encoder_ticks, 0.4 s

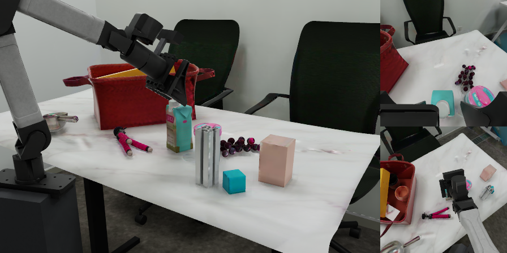R joints -43 80 53 -9 -2 -2, 287 -264 144, 62 -53 -58, -65 -76 0, 74. Camera -736 -593 432, 91 26 -32, 27 -96 -1
1554,2955,2647,1949,2020,2025,74

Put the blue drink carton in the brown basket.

1555,2960,2645,1943,2020,2025,29
